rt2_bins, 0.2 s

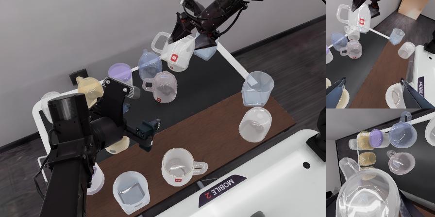R 400 -99 226, 23 65 -72, -4 -73 -68, 79. L 240 106 244, 27 -85 -46, -89 -40 20, 87. Camera -78 235 785, 48 -28 -83, -50 -87 0

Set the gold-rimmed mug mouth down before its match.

0 130 114 117 102 114 131 144 112 125 121 153 125 117 0
